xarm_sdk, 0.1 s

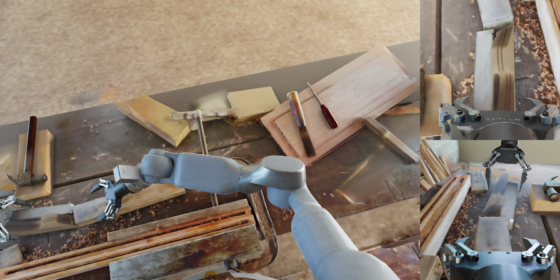R 426 315 64, -6 83 -55, 100 9 3, 92. L 438 528 46, -2 -37 -93, -99 13 -3, 96. Camera 107 1 965, 45 -12 -88, -25 -97 0
right.set_servo_cartesian([425.7, 315.1, 64.5, 176.8, -56.5, 97.7])
right.set_gripper_position(755)
left.set_servo_cartesian([437.8, 528.1, 46.2, -178.4, -22.0, -97.8])
left.set_gripper_position(791)

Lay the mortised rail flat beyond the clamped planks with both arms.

right.set_servo_cartesian([422.7, 294.5, 91.3, 177.1, -56.3, 97.9])
right.set_gripper_position(759)
left.set_servo_cartesian([439.6, 517.2, 81.1, -177.8, -22.2, -98.3])
left.set_gripper_position(796)
